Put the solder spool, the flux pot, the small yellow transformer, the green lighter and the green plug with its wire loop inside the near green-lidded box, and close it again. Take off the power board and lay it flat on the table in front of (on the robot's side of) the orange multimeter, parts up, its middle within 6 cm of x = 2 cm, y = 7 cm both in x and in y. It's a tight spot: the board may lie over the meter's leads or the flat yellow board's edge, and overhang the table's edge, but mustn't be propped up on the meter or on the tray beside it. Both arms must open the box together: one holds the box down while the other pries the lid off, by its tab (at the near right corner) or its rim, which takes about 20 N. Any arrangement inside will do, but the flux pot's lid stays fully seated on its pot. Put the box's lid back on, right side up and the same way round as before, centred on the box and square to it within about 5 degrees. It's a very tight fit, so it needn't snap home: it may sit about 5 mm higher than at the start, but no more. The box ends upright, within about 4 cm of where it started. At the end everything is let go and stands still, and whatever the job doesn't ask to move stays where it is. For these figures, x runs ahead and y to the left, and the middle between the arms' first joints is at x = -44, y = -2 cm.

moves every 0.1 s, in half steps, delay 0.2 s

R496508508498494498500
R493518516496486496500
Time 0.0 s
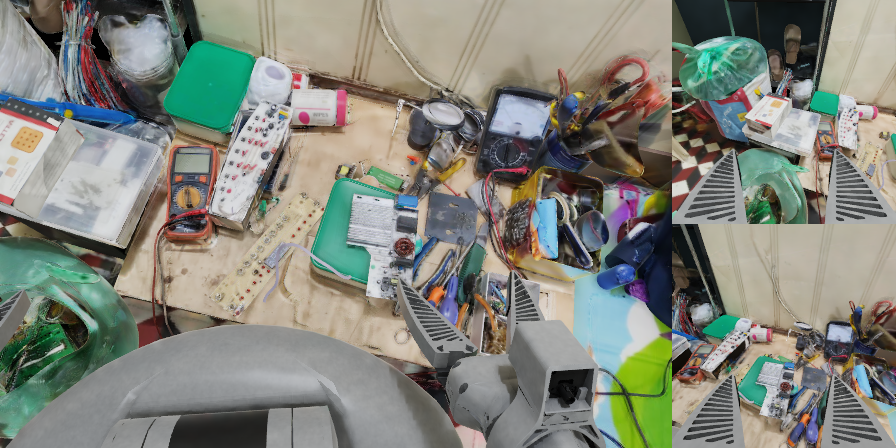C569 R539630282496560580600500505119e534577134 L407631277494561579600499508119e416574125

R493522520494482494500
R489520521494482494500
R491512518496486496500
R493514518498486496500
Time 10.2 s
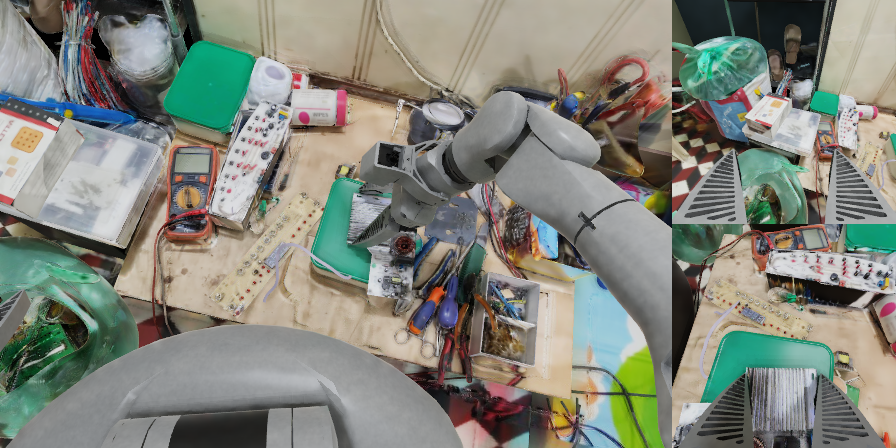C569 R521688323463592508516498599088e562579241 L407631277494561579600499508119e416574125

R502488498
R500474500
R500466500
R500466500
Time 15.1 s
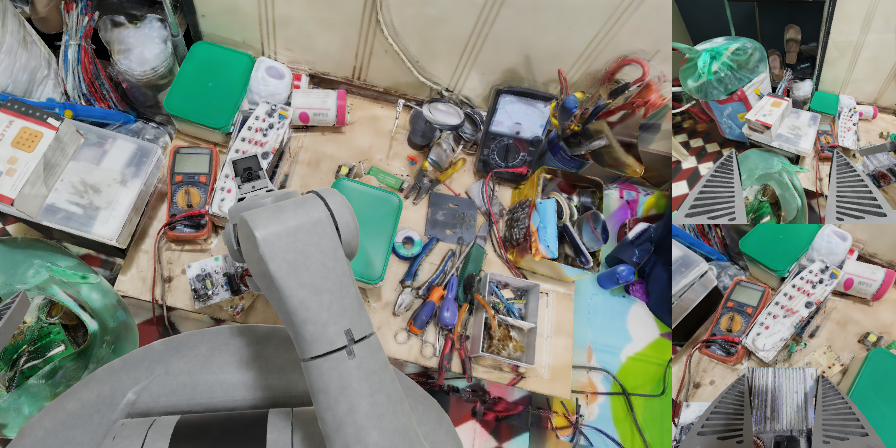C569 R477683317490593537595498530088e511592214 L407631277494561579600499508119e416574125

R468502492502516500490
R470502492502516500490
R468502492500516500490e478490493
R470504494500514500490e486492497
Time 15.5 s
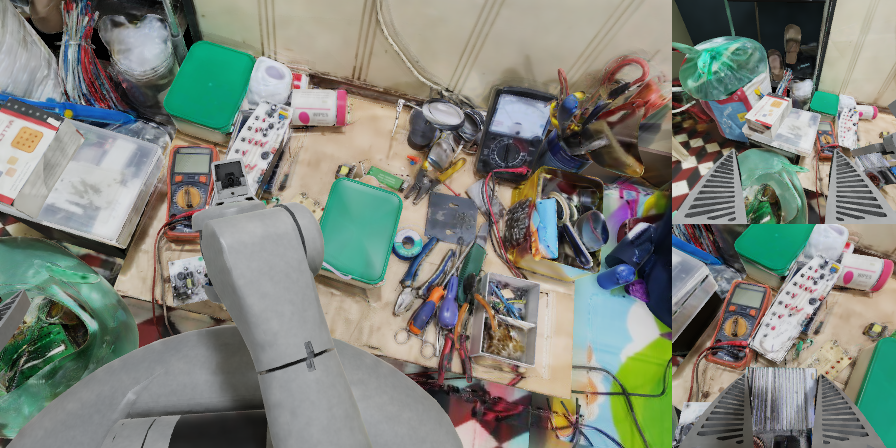C569 R472684316494592538598498520088e503589212 L407631277494561579600499508119e416574125

R478504501502514498490
R472502500504514500490
R470504496502514500490
R474506495500516498490e490492501
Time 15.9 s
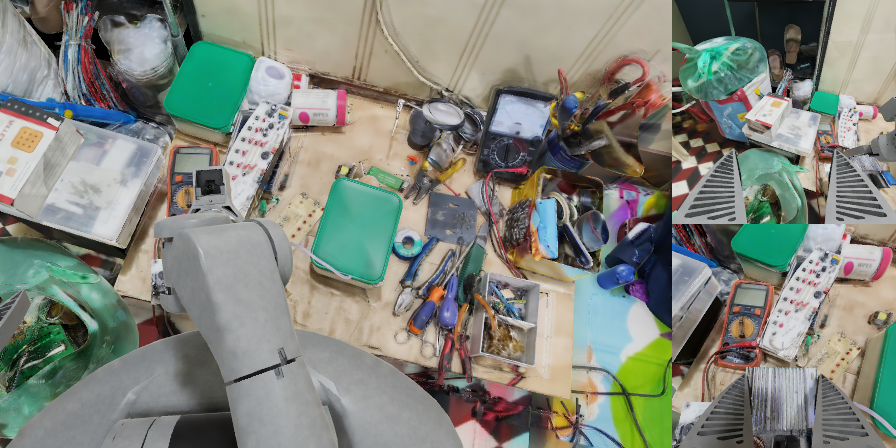C569 R467685314497593537599498511088e499586211 L407631277494561579600499508119e416574125

R478504497502512498490e500500506
R488506507504508498490
R488512505502508498490
R480512503502506500490
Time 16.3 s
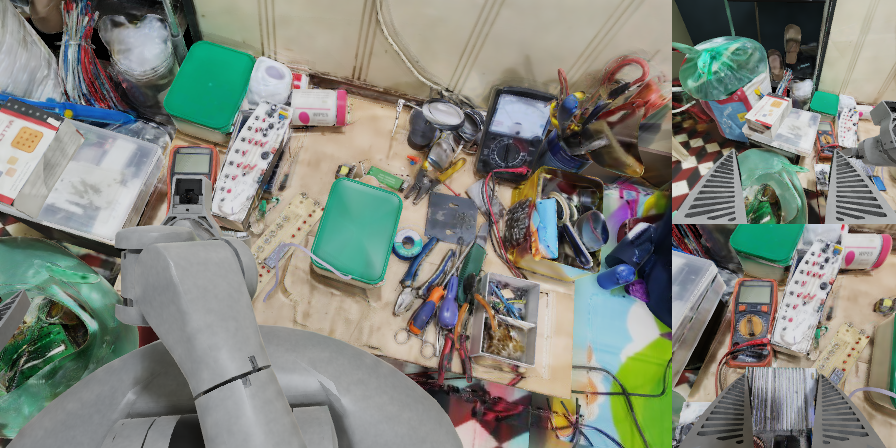C569 R461687312501593538600498501088e496584211 L407631277494561579600499508119e416574125

R484510505502506500490e505500514
R486510505e507502516
R497510512502506496490
R493506510502506498490
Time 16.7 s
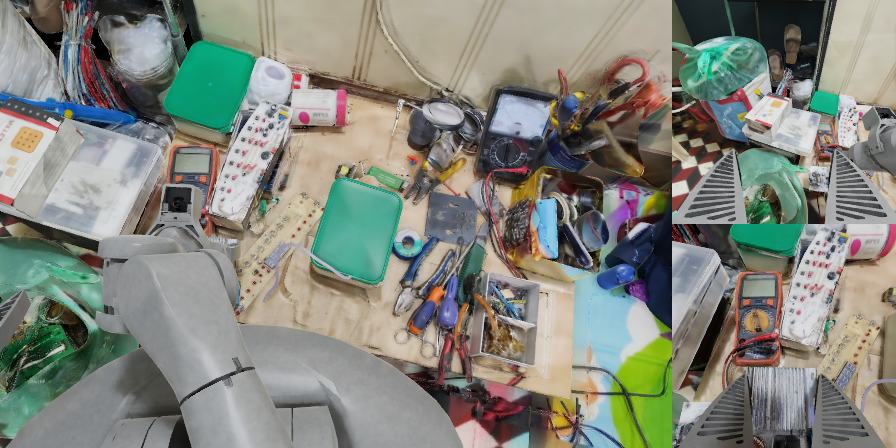C569 R457691311502593537600499497088e495583212 L407631277494561579600499508119e416574125

R490500507
R496502508e509504511
R495506510e513506513
R505506514
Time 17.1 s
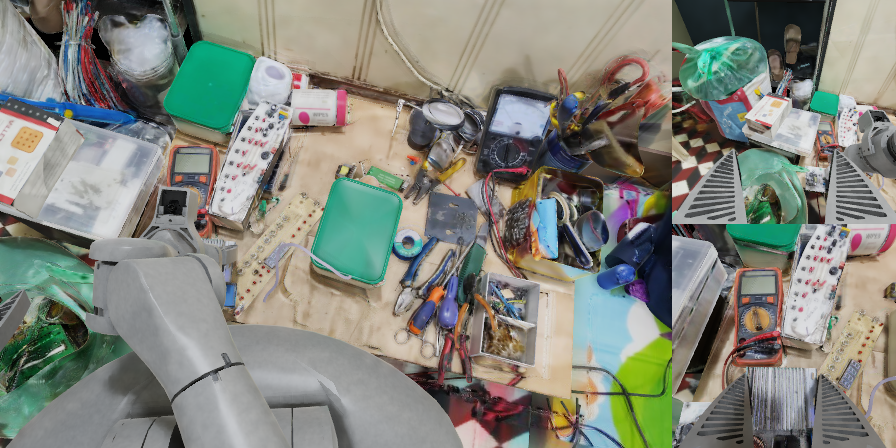C569 R454693311503593537600499495088e494582214 L407631277494561579600499508119e416574125

R505504512
R498504508
R496502508
R493500510
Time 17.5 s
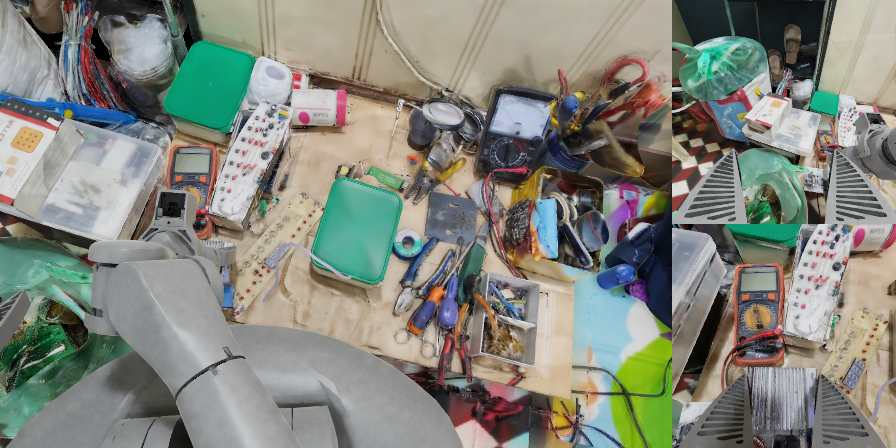C569 R454695311504593537600498494088e496583216 L407631277494561579600499508119e416574125

R493500510e509502513
R495500510e511504513
R511504517
R505504512
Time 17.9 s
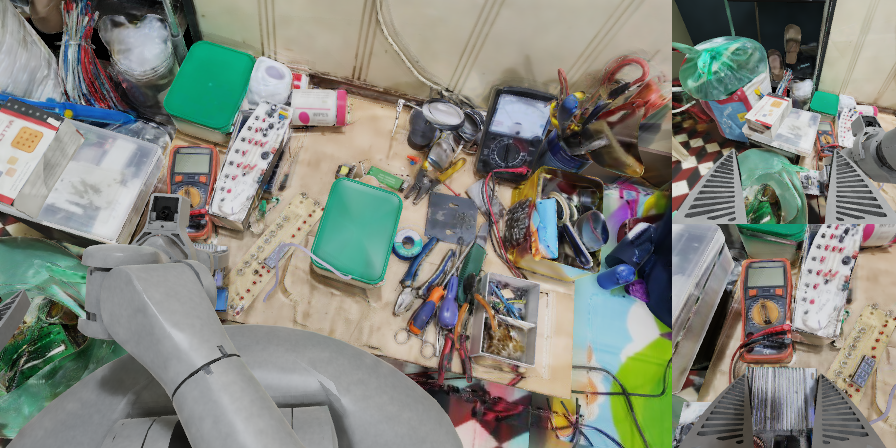C569 R452696310503593537600499495088e496582217 L407631277494561579600499508119e416574125

R495502510
R493500510
R493500510
R495500510
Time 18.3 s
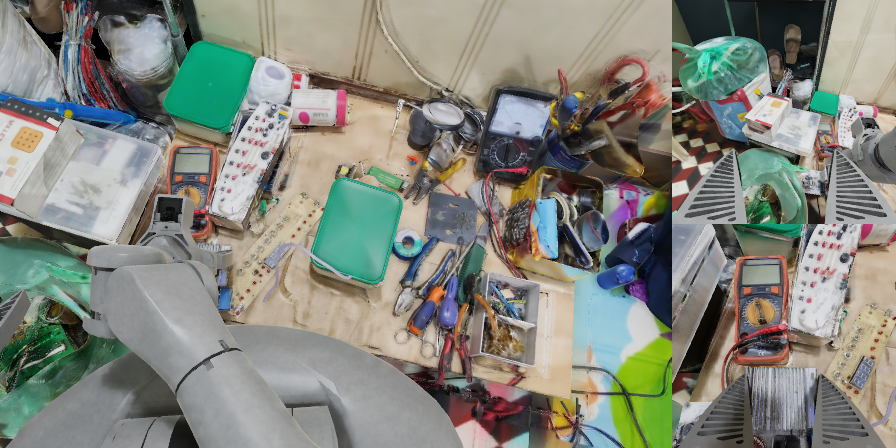C569 R453698311504593537600498494088e496582219 L407631277494561579600499508119e416574125

R497496510e508502508
R499494510e508504504
R513494515
R509494513
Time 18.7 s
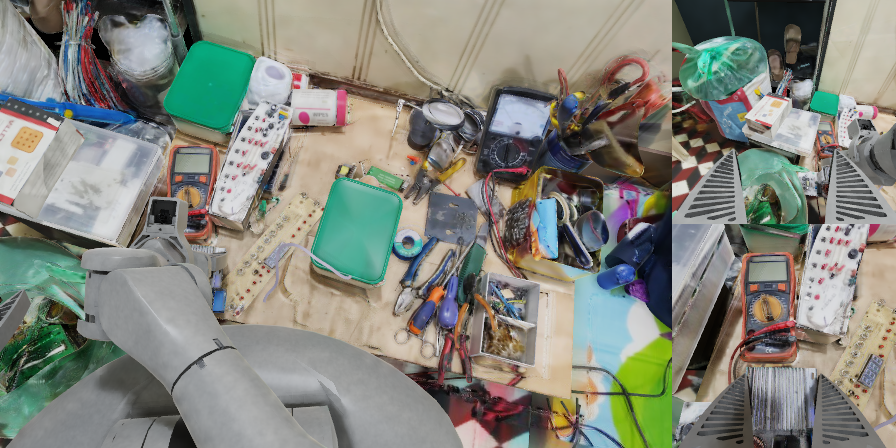C569 R450699310503593537600499495088e496581220 L407631277494561579600499508119e416574125

R507496510
R502498504
R500498504
R500498504
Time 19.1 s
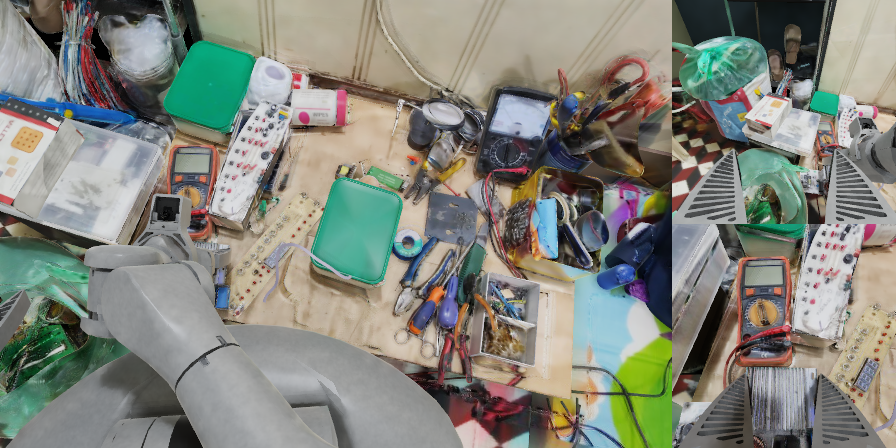C569 R452699311504593537600498494088e497582220 L407631277494561579600499508119e416574125

hold
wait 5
R500504500
R500506500
R498508500
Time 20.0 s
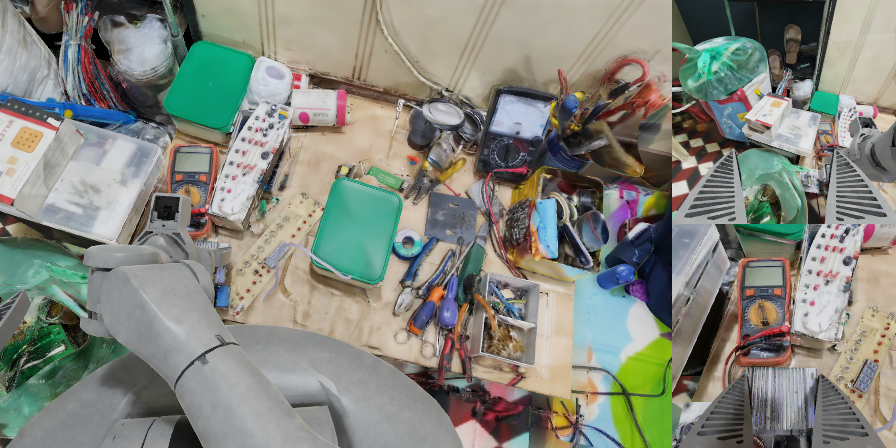C569 R452699312504592538600498494088e497581220 L407631277494561579600499508119e416574125

R496508500
R496508500
R498508500
R498506500
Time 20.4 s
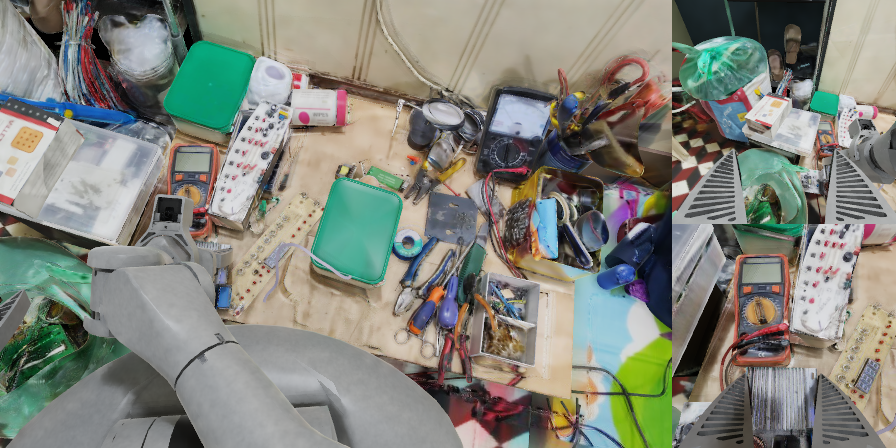C569 R452700312504592538600498494088e496581221 L407631277494561579600499508119e416574125

R498506500
R496506500e506500508
R498506500e506500508
R512508507
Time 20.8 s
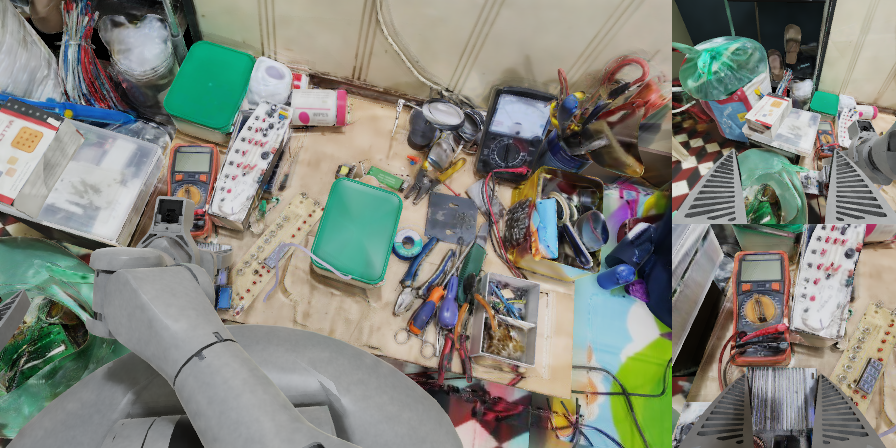C569 R451702311504593538600499494088e496580223 L407631277494561579600499508119e416574125

R506510500
R500500500
R500500500
hold
